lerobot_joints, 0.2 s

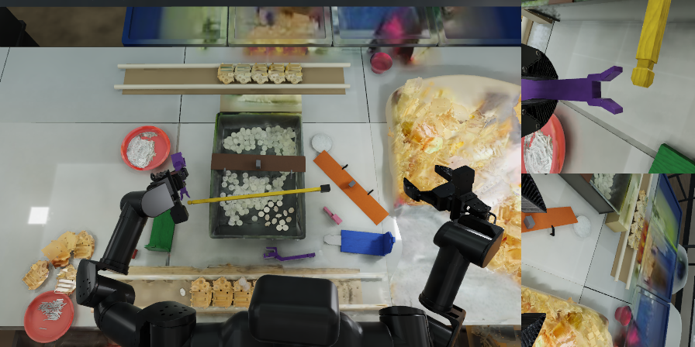R joints -3 -25 -31 -118 12 58 68, 481 -442 297, 76 30 -57, 37 -93 0, 105. L joints -26 48 -28 -86 -89 -40 -39, 547 355 116, 56 2 -83, -26 95 -15, 20. Camera 74 59 1389, 35 0 -94, 0 -100 0
{"right_j1.pos": -2.5, "right_j2.pos": -25.0, "right_j3.pos": -31.0, "right_j4.pos": -118.0, "right_j5.pos": 11.8, "right_j6.pos": 58.1, "right_j7.pos": 67.5, "right_grip.pos": 100, "left_j1.pos": -25.6, "left_j2.pos": 48.2, "left_j3.pos": -28.1, "left_j4.pos": -85.5, "left_j5.pos": -88.6, "left_j6.pos": -40.1, "left_j7.pos": -39.2, "left_grip.pos": 19}

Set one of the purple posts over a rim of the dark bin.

{"right_j1.pos": -2.5, "right_j2.pos": -25.0, "right_j3.pos": -31.0, "right_j4.pos": -118.0, "right_j5.pos": 11.8, "right_j6.pos": 58.1, "right_j7.pos": 67.5, "right_grip.pos": 100, "left_j1.pos": -26.9, "left_j2.pos": 49.1, "left_j3.pos": -22.9, "left_j4.pos": -86.3, "left_j5.pos": -74.2, "left_j6.pos": -45.4, "left_j7.pos": -48.8, "left_grip.pos": 0}
